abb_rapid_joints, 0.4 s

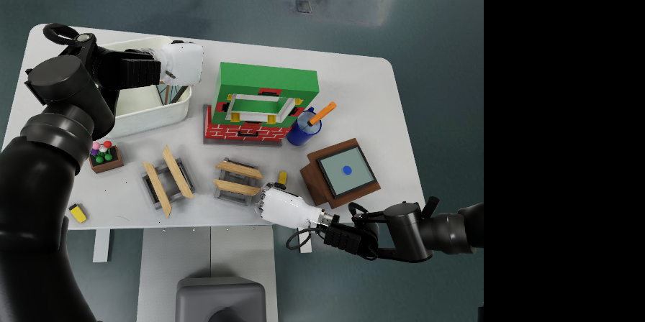R joints 82 -19 -45 97 -138 -15 -29, 334 -53 17, 16 1 -99, -6 100 0, 17, tips -63 125 174, -72 165 191, -67 123 143, -86 121 132, -107 126 124. L joints -91 20 30 -35 120 31 -32, 589 209 168, 36 22 -91, 20 -97 -15, 24, tips 31 115 191, 33 175 200, 40 128 150, 61 130 141, 82 136 135. Camera 195 170 748, 31 -19 -93, 0 -98 20
T_ROB_R: MoveAbsJ [82.2,-19.5,-44.8,96.7,-138.5,-15.5,-29.4], vmax, fine, tool0;
T_ROB_R: g_MoveTo 16.7;
T_ROB_R: Set_thumb [-63.0,124.9,173.9];
T_ROB_R: Set_index [-72.3,164.7,191.5];
T_ROB_R: Set_middle [-66.5,122.9,143.1];
T_ROB_R: Set_ring [-86.4,121.2,132.4];
T_ROB_R: Set_little [-107.2,125.8,123.9];
T_ROB_L: MoveAbsJ [-91.0,20.1,29.9,-35.4,119.9,31.5,-31.9], vmax, fine, tool0;
T_ROB_L: g_MoveTo 23.7;
T_ROB_L: Set_thumb [30.8,115.1,190.6];
T_ROB_L: Set_index [33.3,175.5,200.0];
T_ROB_L: Set_middle [39.8,128.4,149.8];
T_ROB_L: Set_ring [60.5,130.2,140.8];
T_ROB_L: Set_little [81.5,135.6,134.6];

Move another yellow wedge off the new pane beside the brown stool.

T_ROB_R: MoveAbsJ [80.5,-18.3,-44.9,94.7,-139.1,-16.0,-29.9], vmax, fine, tool0;
T_ROB_R: g_MoveTo 0.0;
T_ROB_L: g_MoveTo 28.6;
T_ROB_L: Set_thumb [30.8,115.4,190.5];
T_ROB_L: Set_index [33.3,174.9,200.0];
